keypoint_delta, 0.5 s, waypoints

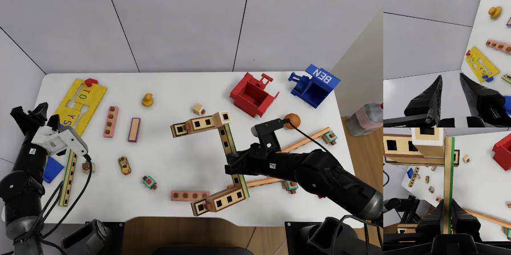R 85 615 182, -57 75 35, 81 45 37, 15. L -389 553 288, -16 32 94, 20 94 -28, 41. Camera 854, -3 92 40, 100 4 0

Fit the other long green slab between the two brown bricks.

R500499500512507506487493494 L428610478525558449471604458
